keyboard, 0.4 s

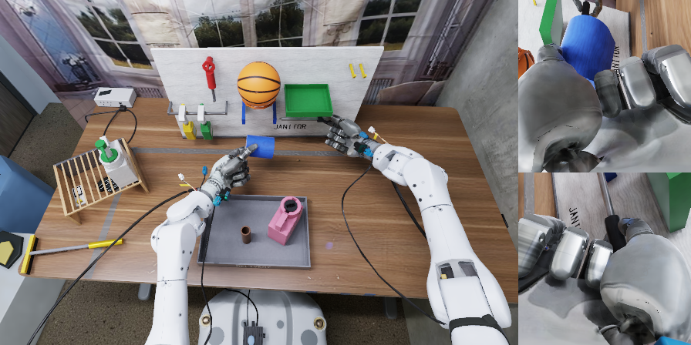R 199 674 614, -87 -18 47, 1 -94 -34, 12, tips -51 -150 231, -54 -176 236, -27 -138 139, -6 -140 136, 14 -147 129. L -18 682 498, 91 -17 37, -8 82 56, 60, tips -67 121 239, -69 198 239, -27 136 142, -7 138 139, 12 145 130. Camera 853, -1 85 52, 100 1 0

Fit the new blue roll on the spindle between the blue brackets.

R> x12 L> d2 r1 w52 k3 q2 l5 x43
